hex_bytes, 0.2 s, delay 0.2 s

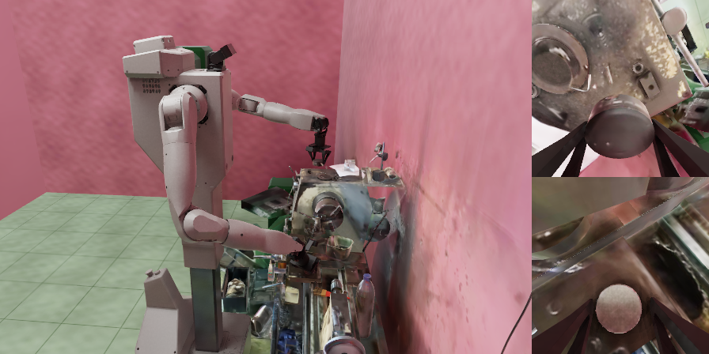R 192 986 1522, 39 79 48, 77 1 -64, 60. L 291 675 2106, -1 100 1, -77 -1 64, 65. Base. Head 5 60. Camera 1024, 0 34 94, 100 0 0

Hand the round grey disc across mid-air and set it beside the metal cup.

8008008008008008005137EE7E97D08107FC7FFBB2800800800800800
